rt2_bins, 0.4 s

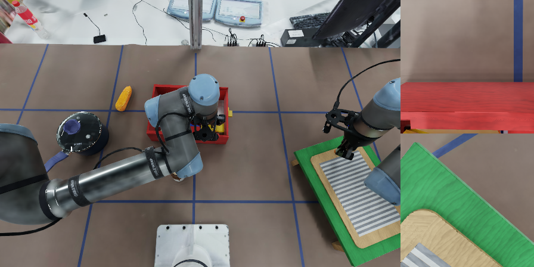R 367 -524 155, -13 -22 -97, 86 -51 0, 20. L 494 -55 91, 13 -7 -99, 5 100 -6, 43. Camera 188 -20 788, 36 -1 -93, 0 -100 1

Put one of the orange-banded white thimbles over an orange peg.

0 128 128 128 128 128 128 255 128 128 121 128 128 128 246
